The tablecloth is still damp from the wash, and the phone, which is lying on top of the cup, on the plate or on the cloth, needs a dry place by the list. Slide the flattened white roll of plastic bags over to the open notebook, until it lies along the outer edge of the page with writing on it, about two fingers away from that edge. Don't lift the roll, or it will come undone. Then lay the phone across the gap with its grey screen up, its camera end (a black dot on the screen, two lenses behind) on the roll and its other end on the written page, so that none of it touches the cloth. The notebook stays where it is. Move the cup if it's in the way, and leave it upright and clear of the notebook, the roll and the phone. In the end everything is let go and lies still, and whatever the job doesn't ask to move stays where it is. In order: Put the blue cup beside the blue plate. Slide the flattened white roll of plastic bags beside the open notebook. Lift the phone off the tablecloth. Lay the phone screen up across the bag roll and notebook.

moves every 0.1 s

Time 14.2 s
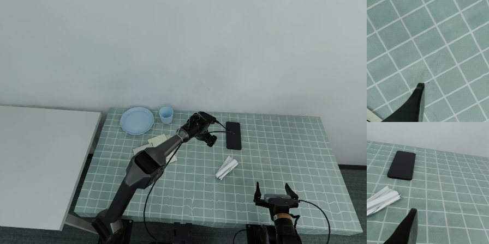C556 R595702316512531594598483493100 L532719374520595524582497443086

L524503478498504501500
L525504477498504501494
L527504476498505501495
L531505473498505501500
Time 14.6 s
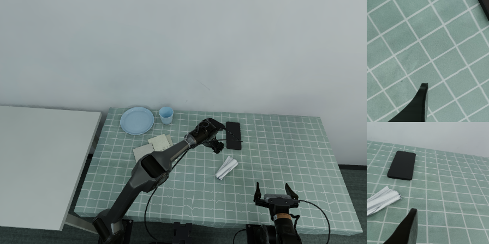C556 R595702316512531594598483493100 L540721366521595521579496439080

L525503477499505501500
L525504477498505501500
L526504476498505502500
L527505476498504502500
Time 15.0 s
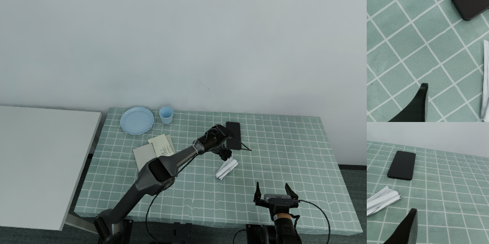C556 R595702316512531594598483493100 L548723360521596519577496436080

L523504477499504502500
L519505480499504501500
L515504485499503501500
L513503487
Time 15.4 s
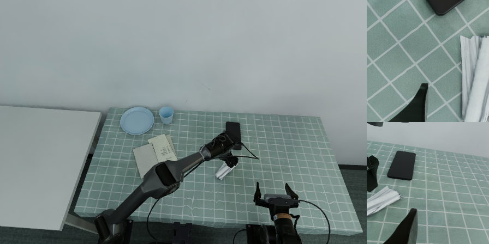C556 R595702316512531594598483493100 L555726353520596517574497432080

L511502488499502501500
L510501489
L509500491
L508500492499502501500
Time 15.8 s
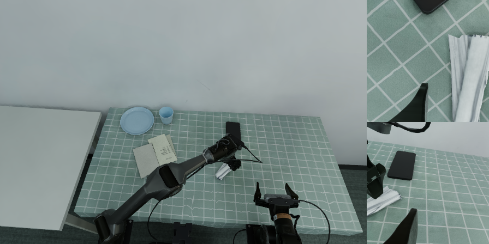C556 R595702316512531594598483493100 L558728351520597517573497432080

L507500492
L506500492
L505500492
L504499494
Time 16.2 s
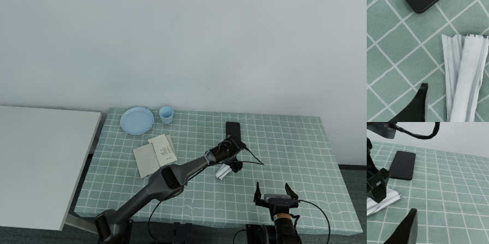C556 R595702316512531594598483493100 L560729349520597516572497431080

L502498496
L501497497
L501496497
L501497497
L501497497
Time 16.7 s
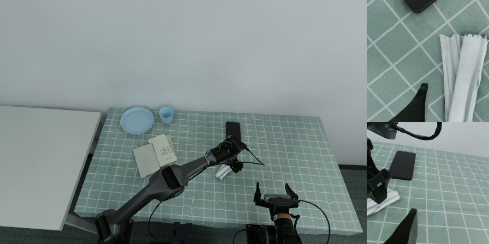C556 R595702316512531594598483493100 L560728349520597516572497431080

L501498497
L500498498
hold
hold
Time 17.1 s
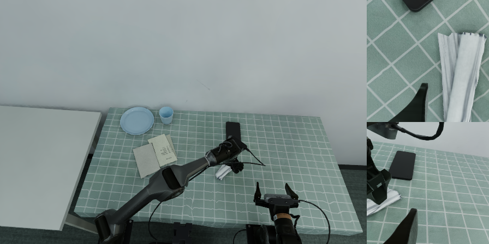C556 R595702316512531594598483493100 L560728348519597515572497430080

hold
L498507497499501502500
L496515495498501504500
L495521493497501505500
L494524492496501506500
L493524492496500506500
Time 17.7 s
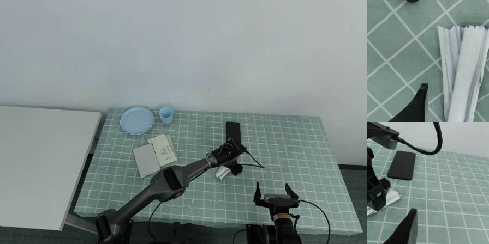C556 R595702316512531594598483493100 L559733346516598513571498430080

L494518493497500504500
L496515496498500503500
L498513498
L500512499
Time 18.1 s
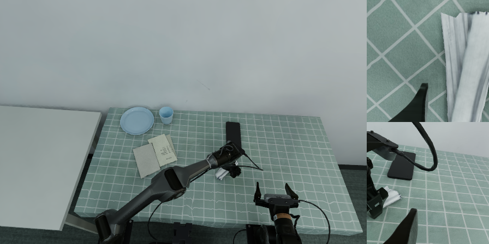C556 R595702316512531594598483493100 L558737345512599511571499430080

L500512500
L500512500
L500512500
L500511500
